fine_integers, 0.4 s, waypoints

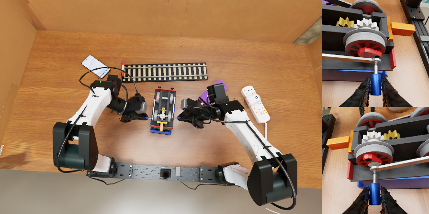R 230 -54 145, -4 79 -61, 98 -9 -18, 11. L 228 107 139, -19 -77 -60, -98 9 19, 11. Camera 28 31 901, 31 1 -95, 5 -100 1
23027,-5387,14539,-17772,-14936,-6907,1083,22774,10706,13901,16163,-16176,5893,1094

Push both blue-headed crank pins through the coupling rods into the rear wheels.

22961,-5297,15274,-17773,-14939,-7062,0,22787,10705,14146,16160,-16200,5940,0
